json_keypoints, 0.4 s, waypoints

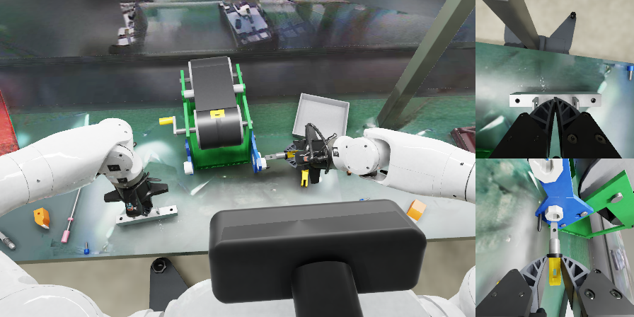R 473 -125 85, 44 55 -71, 82 8 57, 16. L 338 273 52, -17 -2 -99, -14 99 0, 6. Camera 11 48 872, 50 -3 -87, -5 -100 0
{"right": {"points": [419.6, -190.6, 170.0, 458.2, -126.4, 74.5, 487.6, -123.5, 95.2]}, "left": {"points": [358.2, 275.4, 170.3, 336.5, 285.5, 52.0, 340.2, 259.8, 52.0]}}

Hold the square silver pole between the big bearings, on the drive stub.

{"right": {"points": [419.5, -190.3, 170.0, 464.7, -125.5, 79.1, 481.0, -123.9, 90.5]}, "left": {"points": [360.2, 274.8, 193.2, 338.7, 282.4, 75.0, 341.4, 262.6, 74.9]}}
